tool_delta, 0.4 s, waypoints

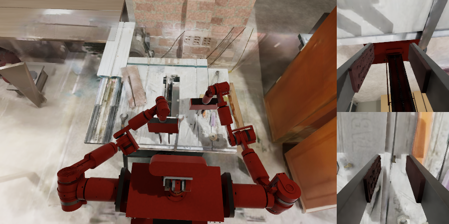R 208 1111 605, -4 99 14, 100 3 4, 30. L -8 1101 405, 7 94 -33, 99 -10 -8, 42. Camera 1156, 1 88 48, 100 -1 0

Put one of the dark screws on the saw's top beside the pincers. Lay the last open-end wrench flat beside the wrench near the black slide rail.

R496498500500498499499 L486565511498497503501
